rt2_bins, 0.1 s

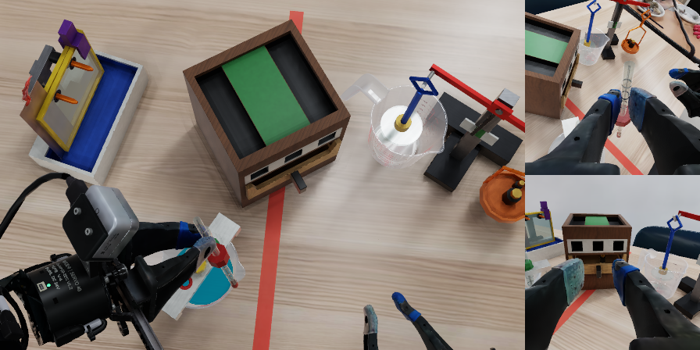R 206 -122 181, 87 48 13, 48 -88 4, 22. L 231 52 267, 54 -76 -36, -72 -64 28, 6. Camera 132 -12 818, 28 4 -96, 13 -99 0

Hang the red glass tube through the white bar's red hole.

0 128 125 128 125 133 127 194 124 132 125 132 124 128 255
